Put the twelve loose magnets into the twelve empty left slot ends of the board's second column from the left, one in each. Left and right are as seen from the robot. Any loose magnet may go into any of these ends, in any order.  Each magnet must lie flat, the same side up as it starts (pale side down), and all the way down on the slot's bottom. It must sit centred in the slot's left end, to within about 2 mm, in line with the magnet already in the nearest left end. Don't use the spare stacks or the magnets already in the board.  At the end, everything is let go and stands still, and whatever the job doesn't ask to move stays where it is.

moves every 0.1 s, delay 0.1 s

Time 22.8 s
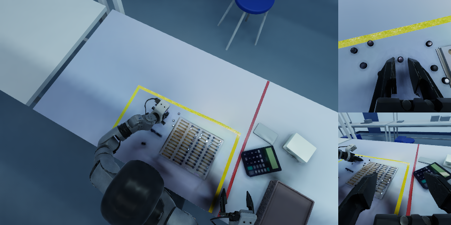C573 R562693235507527596599506492080e518703182 L499741321547571552575498434021e440702277

hold
hold
L500500500500500500486
L500500500500500500486
L500500500500500500494
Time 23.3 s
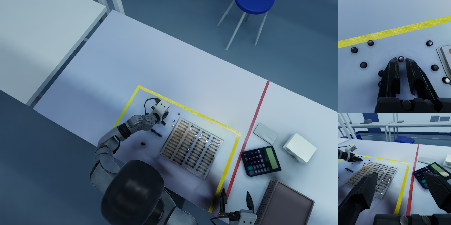C573 R562693235507527596599506492080e518703182 L499741321547571552575498434011e440702277

hold
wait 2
L500495500
L500491500
L509486491500504500500
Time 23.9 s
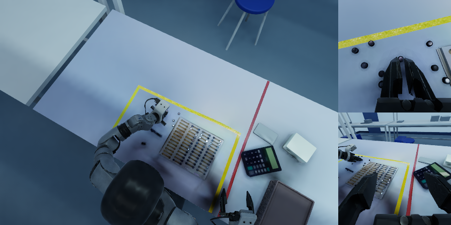C573 R562693235507527596599506492080e518703182 L498741321547571553575500434009e440702277

L518482483499509500500
L535485467499515499500
L547491454499520500500
L553498446499522500500
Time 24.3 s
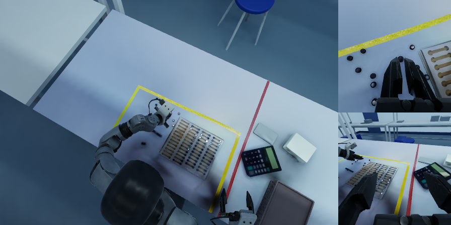C573 R562693235507527596599506492080e518703182 L506735315552571548567500426009e443701278

L550501448499522501500
L538505459500517501500
L527507470500513502500
L516508482500507501500
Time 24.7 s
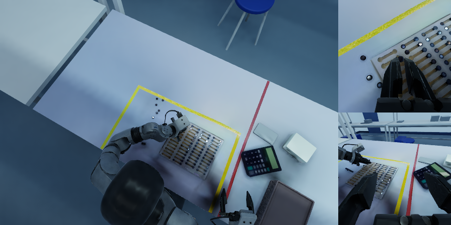C573 R562693235507527596599506492080e518703182 L522735298563571532547499412009e452703278

L512506488500505500500
L507506494
L504506497
L503504499
